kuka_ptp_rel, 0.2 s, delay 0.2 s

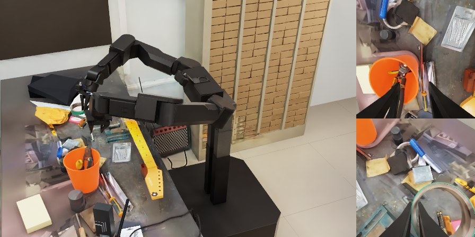R joints -106 42 102 -93 -102 -9 49, 662 -131 170, 47 42 -78, 66 -75 0, 9. L joints 121 -29 -117 65 104 -55 -69, 646 163 241, 19 -17 -97, -98 -7 -18, 41. Torso joints 180. Base. Camera 768 1610 1267, -26 -78 -56, -95 32 0

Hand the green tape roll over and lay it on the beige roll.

R: PTP_REL {A1 0.00, A2 0.28, A3 -0.64, A4 -1.39, A5 0.00, A6 4.74, A7 0.65}
R: GRIP(0.0)
L: PTP_REL {A1 0.00, A2 -2.56, A3 2.67, A4 3.98, A5 1.45, A6 2.83, A7 2.42}
L: GRIP(37.2)
